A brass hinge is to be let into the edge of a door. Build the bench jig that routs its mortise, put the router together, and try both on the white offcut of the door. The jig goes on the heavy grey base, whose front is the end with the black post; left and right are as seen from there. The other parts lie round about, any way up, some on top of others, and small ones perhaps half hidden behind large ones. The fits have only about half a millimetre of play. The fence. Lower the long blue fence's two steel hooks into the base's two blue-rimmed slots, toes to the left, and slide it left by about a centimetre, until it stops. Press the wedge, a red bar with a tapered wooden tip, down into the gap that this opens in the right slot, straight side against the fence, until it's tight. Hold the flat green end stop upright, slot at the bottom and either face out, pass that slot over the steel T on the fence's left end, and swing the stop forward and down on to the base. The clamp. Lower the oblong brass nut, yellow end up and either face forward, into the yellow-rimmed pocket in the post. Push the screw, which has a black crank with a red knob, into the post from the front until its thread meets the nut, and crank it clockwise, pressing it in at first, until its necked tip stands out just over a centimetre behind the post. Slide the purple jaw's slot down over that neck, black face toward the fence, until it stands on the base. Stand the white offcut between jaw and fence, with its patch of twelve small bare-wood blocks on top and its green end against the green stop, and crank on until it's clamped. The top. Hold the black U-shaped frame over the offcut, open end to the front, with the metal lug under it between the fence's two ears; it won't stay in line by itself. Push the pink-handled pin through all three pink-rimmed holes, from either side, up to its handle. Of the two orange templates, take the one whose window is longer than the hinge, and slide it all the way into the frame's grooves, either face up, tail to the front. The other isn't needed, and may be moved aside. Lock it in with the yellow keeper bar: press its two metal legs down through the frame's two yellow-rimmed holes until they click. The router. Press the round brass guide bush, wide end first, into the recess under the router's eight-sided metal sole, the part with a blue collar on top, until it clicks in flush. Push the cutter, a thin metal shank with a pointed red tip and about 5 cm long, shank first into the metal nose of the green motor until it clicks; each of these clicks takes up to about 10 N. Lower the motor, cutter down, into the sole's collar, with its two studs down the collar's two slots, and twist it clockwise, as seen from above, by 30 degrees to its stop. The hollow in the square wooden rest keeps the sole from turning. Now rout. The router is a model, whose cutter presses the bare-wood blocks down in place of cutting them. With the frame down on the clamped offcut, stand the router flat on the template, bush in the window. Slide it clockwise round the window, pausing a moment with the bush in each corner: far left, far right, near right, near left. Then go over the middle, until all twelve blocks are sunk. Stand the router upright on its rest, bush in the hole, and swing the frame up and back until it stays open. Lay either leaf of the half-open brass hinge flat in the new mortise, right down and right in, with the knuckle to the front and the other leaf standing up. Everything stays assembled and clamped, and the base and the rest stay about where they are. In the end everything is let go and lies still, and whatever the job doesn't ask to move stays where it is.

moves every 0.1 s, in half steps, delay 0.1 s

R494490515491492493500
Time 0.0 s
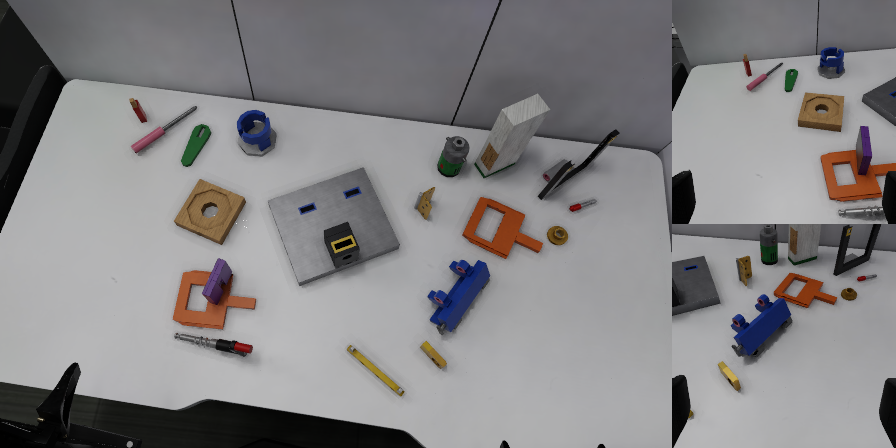C568 R559661247503549587600500496100 L410652271512545589598509482100

R489480532479482485500
R486472551472476480500
R484468562474472480500
R486474573474470480500
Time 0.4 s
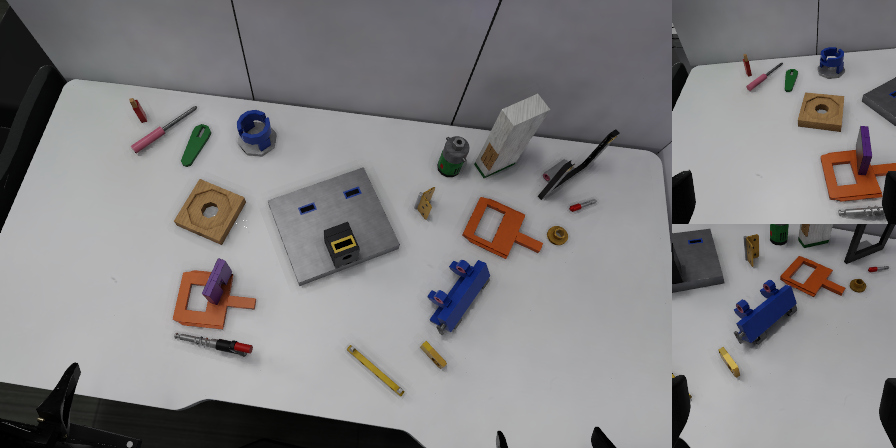C568 R558659252500560580600493505100 L410652271512545589598509482100

R485482580474470480500
R484492586475468482500
R487500589477468484500
R493500566486478486500
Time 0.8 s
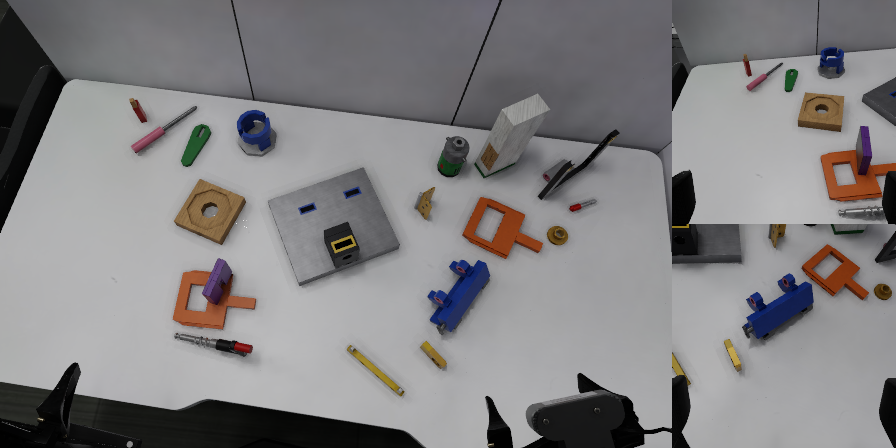C568 R555657264494573568596486524100 L410652271512545589598509482100

R491508566486478490500
R492516572484478490500
R491516568486478490500
R489524569487478492500
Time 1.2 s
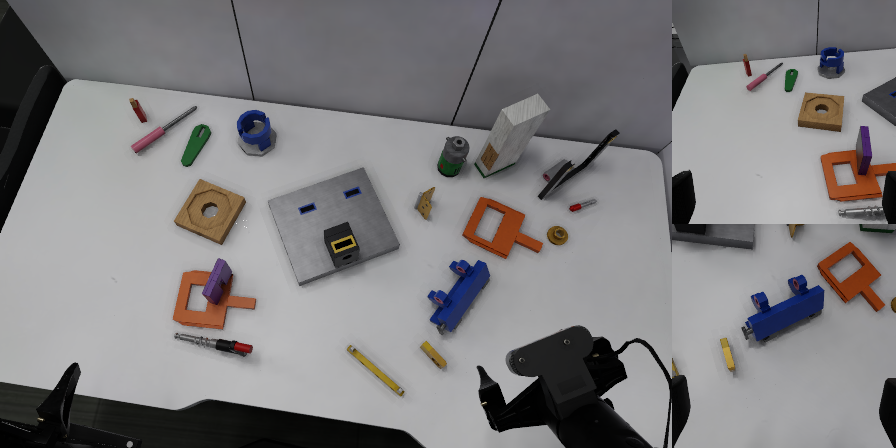C568 R554660275491581558591484538100 L410652271512545589598509482100

R488532573487478494500
R488534573485478494500
R488542571485478494500
R488548571485476494500
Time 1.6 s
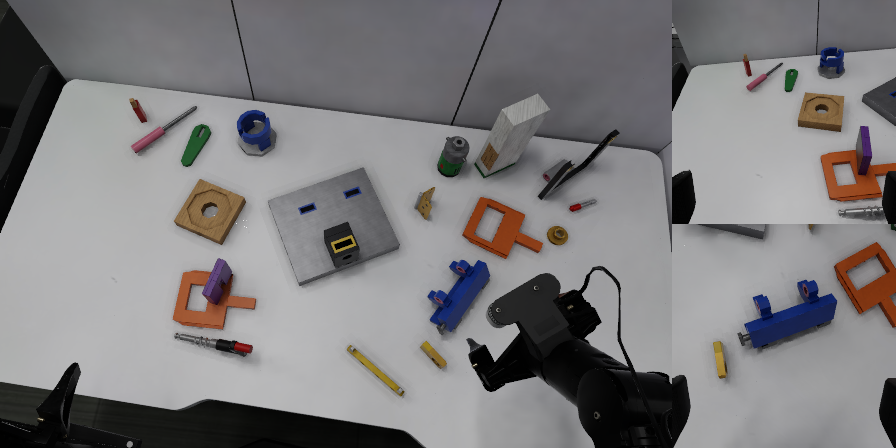C568 R553667286488587547586485550100 L410652271512545589598509482100

R487550569487476496500
R487556565488476498500
R486562561488478498500
R488564559488480498500
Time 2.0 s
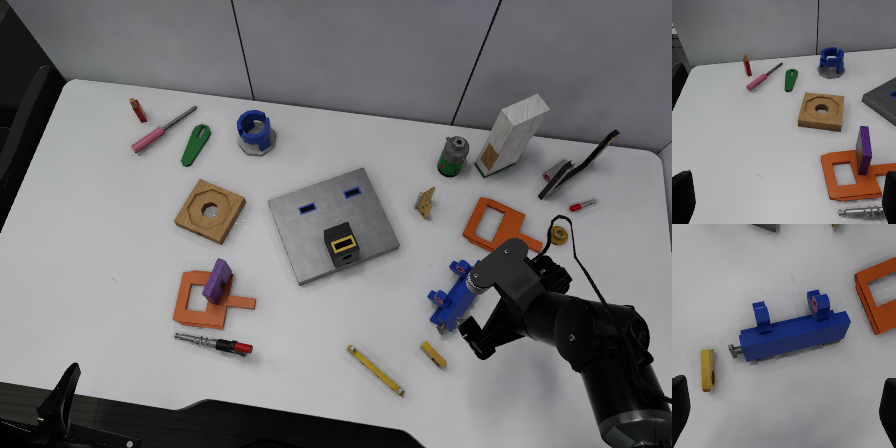C568 R551676295484592536578489562100 L410652271512545589598509482100

R489566555489480498500
R488566549489480498500
R489562542492482499500
R490548534494486499500
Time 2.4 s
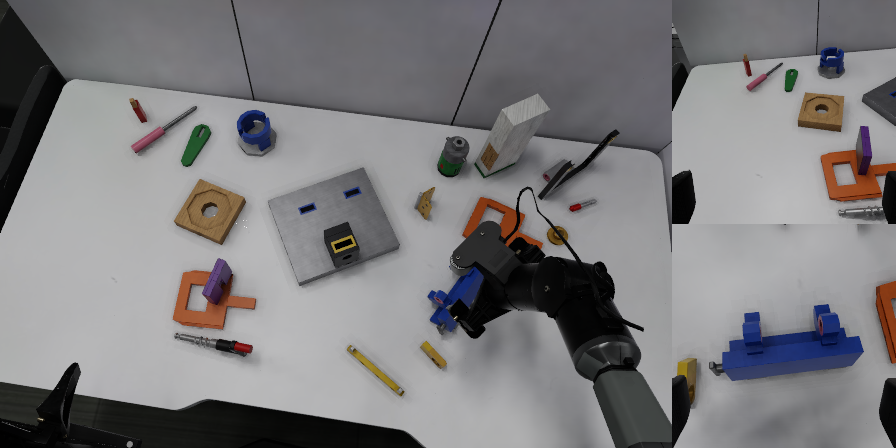C568 R549688303482595526571494570100 L410652271512545589598509482100

R492538528496488501500
R492532524496490501500
R493530519496492501500
R495526517498494500500
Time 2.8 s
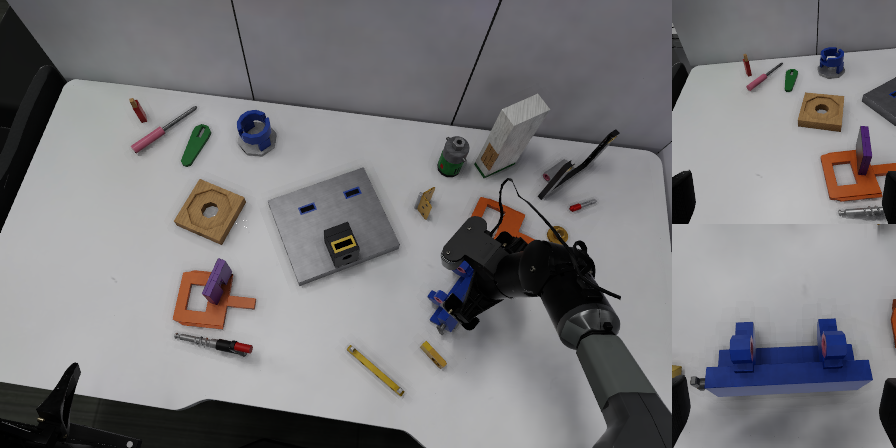C568 R548695306481596521566497575100 L410652271512545589598509482100

R494520515498494500500
R494516515
R494516513498494502500
R494518513
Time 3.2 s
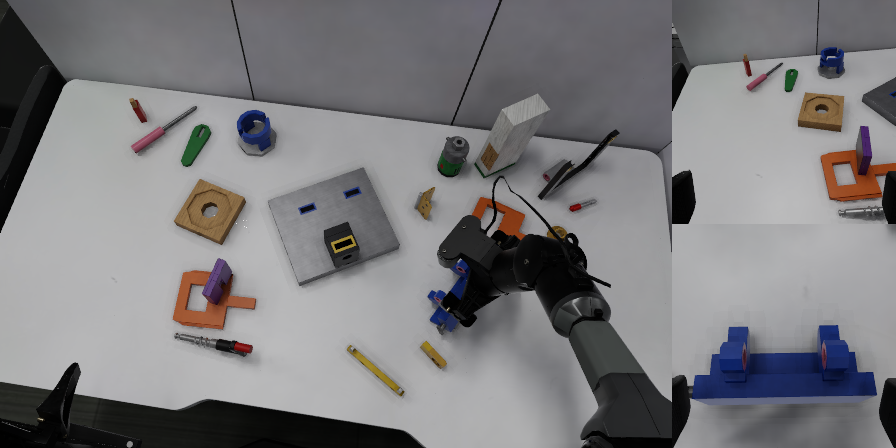C568 R548699308480596519564498576100 L410652271512545589598509482100

R494516513
R498510511
R497504509
R497502509
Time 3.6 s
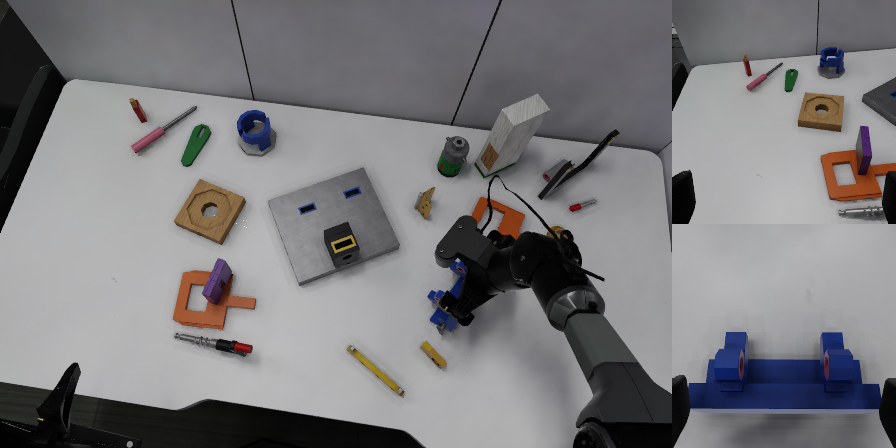C568 R548701308479596517563500577100 L410652271512545589598509482100

R497502507
R499500506
R499500506
R499500506
R499500504
hold
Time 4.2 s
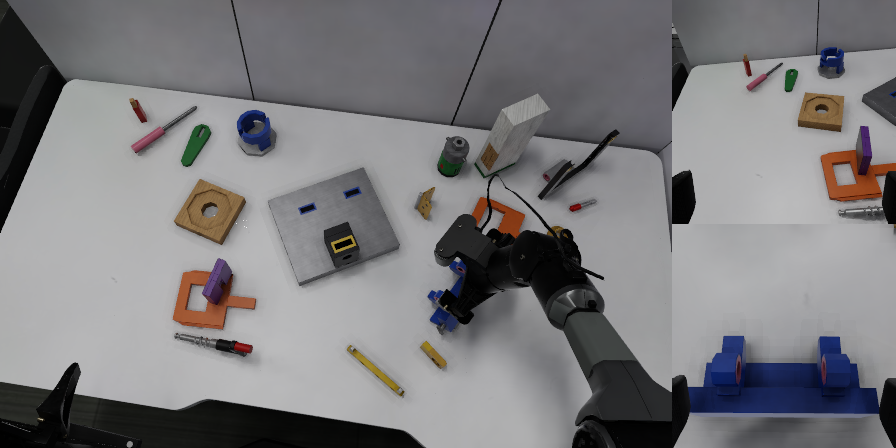C568 R547701309479596518563499578100 L410652271512545589598509482100

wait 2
R496516503
R493528505
R492526503
R492526499
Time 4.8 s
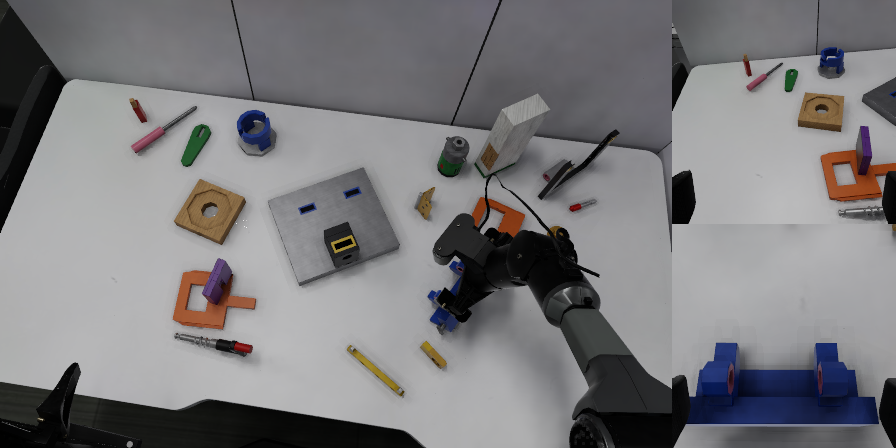C568 R547703310479596519563499577100 L410652271512545589598509482100

R491524497
R493526495498498498500
R493526493
R494520491
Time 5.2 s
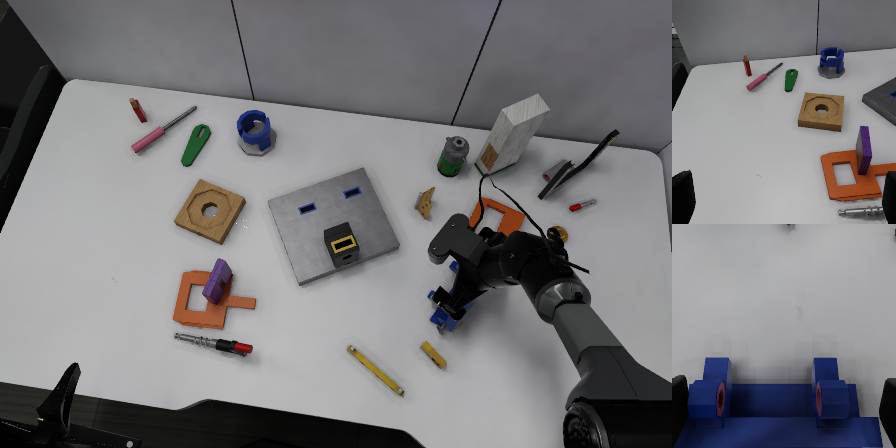C568 R546706312479596520563498578100 L410652271512545589598509482100

R494520491
R494520491
R494520491
R496516488
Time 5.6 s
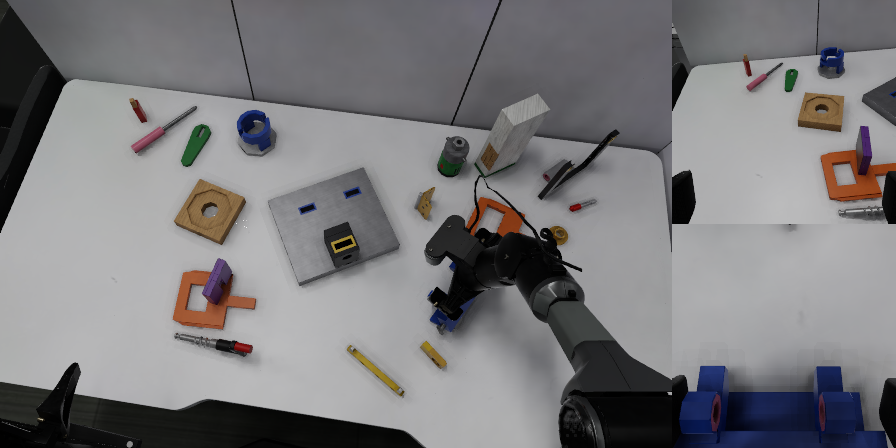C568 R545708312479596520563498578100 L410652271512545589598509482100

R496514488
R496510488
R496510488
R498508488
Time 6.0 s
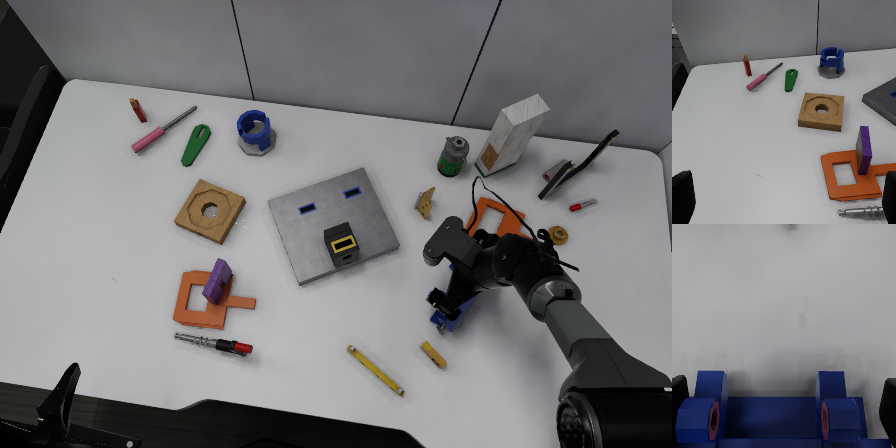C568 R545709312479596520563497578100 L410652271512545589598509482100

R498508488
R498508488
R498508488
R498506490
R499504494
hold
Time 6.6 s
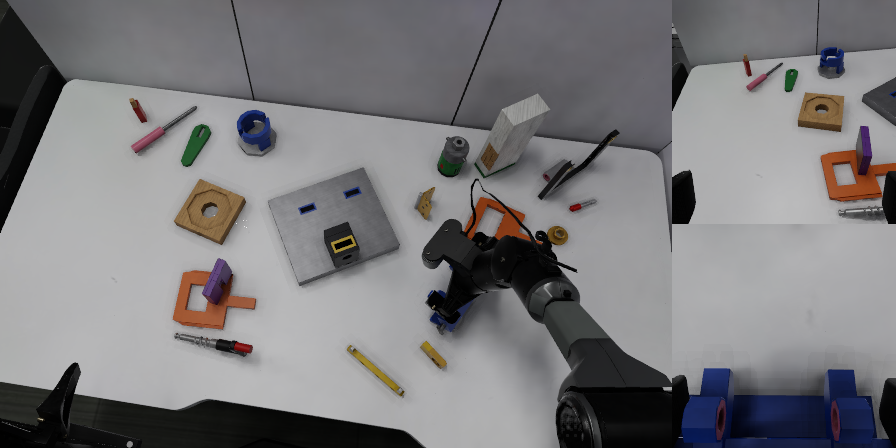C568 R545710311479596518563498578100 L410652271512545589598509482100

hold
R500500500500498500460
R500500500498498500460
R500500500498498500460
